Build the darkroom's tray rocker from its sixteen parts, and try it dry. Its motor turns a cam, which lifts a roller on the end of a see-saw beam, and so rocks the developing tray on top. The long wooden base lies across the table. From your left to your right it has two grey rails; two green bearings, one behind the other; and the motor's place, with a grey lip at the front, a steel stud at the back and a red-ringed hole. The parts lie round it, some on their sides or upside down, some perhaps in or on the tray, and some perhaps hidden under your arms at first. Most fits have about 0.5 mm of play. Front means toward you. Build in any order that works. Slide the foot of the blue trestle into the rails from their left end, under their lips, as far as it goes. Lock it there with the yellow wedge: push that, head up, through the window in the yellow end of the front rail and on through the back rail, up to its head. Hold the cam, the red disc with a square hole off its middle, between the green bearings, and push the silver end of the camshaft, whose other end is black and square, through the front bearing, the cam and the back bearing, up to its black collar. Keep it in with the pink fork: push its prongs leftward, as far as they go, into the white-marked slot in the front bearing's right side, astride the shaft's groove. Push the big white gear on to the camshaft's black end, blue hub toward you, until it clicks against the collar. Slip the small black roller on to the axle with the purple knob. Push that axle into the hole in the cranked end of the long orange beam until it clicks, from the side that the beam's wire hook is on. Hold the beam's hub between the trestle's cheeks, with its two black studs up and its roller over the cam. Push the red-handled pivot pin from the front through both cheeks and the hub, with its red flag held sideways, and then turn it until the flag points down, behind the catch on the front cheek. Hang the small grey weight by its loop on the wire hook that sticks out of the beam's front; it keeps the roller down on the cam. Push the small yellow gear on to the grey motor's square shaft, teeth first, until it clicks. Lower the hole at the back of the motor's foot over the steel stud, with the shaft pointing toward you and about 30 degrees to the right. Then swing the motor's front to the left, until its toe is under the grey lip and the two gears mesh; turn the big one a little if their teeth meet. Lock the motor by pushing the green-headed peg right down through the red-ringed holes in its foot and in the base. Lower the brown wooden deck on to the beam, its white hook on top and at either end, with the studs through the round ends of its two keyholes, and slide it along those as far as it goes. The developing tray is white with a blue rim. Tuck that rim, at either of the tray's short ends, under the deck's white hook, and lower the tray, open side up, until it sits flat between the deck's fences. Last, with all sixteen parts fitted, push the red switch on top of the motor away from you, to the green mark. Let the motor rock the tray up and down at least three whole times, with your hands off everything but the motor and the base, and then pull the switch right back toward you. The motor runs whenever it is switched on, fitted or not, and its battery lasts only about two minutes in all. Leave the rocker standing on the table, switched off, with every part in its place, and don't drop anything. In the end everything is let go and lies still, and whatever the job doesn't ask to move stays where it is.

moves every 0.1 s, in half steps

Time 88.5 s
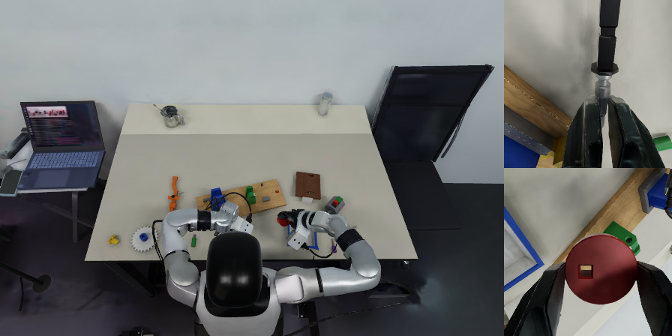C556 R531732358448574542425437519048e574685301 L482760357488599501465496407006e450705340

R513452519535468500490 L560490512503450497494e578496513
R515450520535468500490 L560490512503450499494e580494508
R515450520535468500490 L557506510501452498494
R513452519535468500490 L551522510501452498494
R509464513526480501490 L532516512503468499494
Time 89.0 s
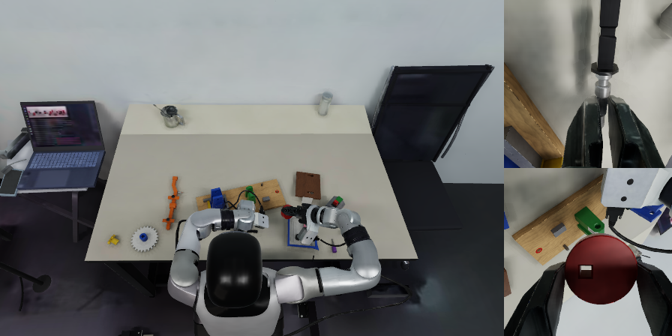C556 R533725361436564543425435485048e574685302 L495762358488599496498496400006e466707340

R510462516526480501490 L513504510503484499494
R512456517530476501490 L503498508
R513454519532472501490 L506496505
R515458516529476500490 L505496504
R513464515524480500490 L505496502
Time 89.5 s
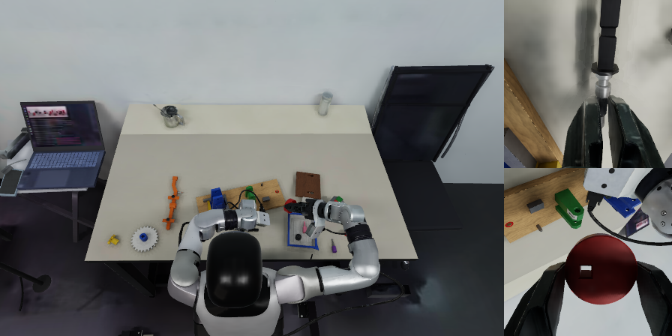C556 R535719363427555541431439460048e574687304 L495763359488599496504496400006e468708340

R510472511516490498490 L505496502
R508476510515492500490 L504498502
R507472508515490500490 L504498502
R508470512519488502490
R508468512519488502490
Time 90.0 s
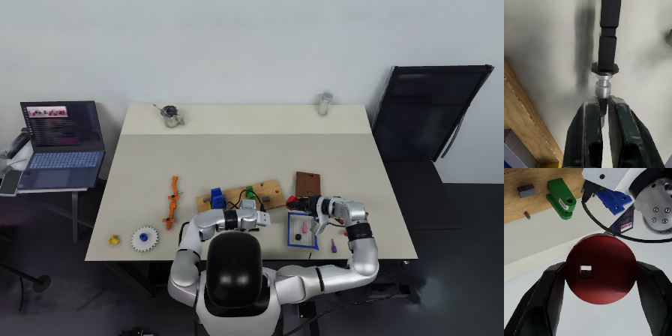C556 R535716364423551539436443448048e574688305 L495763359489599496503497400006e468708340

R508472510517490501490
R507476508513494501490
R506482507508498501490
R504484506
R502486505
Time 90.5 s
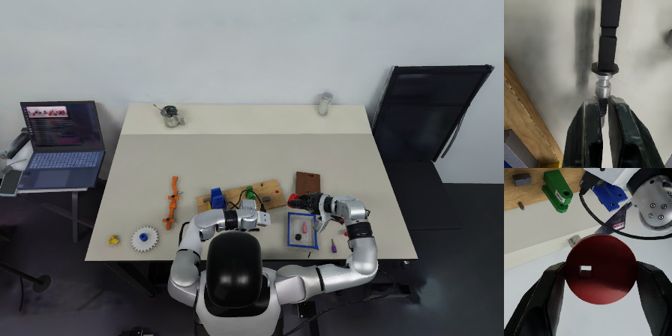C556 R536714365421549538439446442048e574688306 L496762359489599496503497400006e469708340

R502486505
R502486505
R501488503
R502492501
R500494500
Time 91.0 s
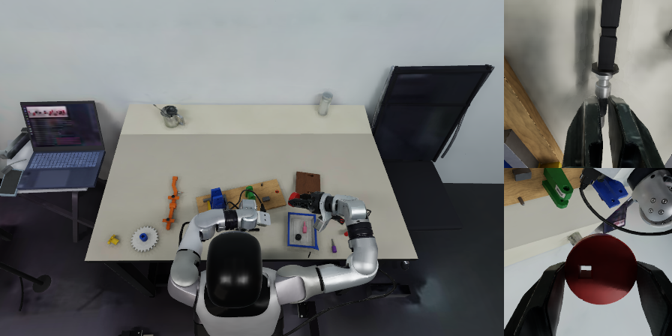C556 R537713365422548539438447442048e574688306 L496762359489599496503497400006e469708340

hold
hold
hold
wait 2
L501506503502498501494
L502512505504498502494
